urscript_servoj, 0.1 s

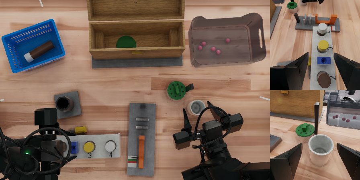R joints 25 113 49 -40 63 107, 34 -171 36, 86 27 -44, 30 -95 0, 66. L joints -19 65 35 -19 -14 -16, -59 162 113, 3 -67 -74, -100 -4 0, 49. Camera 2 1 858, 11 0 -99, 0 -100 0
servoj([0.4353, 1.9773, 0.8606, -0.6918, 1.0960, 1.8629]) # right
rq_move(45) # right
servoj([-0.3325, 1.1356, 0.6081, -0.3361, -0.2471, -0.2781]) # left
rq_move(100) # left

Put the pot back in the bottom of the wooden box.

rq_move(44) # right
servoj([-0.3530, 1.1099, 0.5941, -0.3471, -0.2523, -0.2934]) # left
rq_move(97) # left
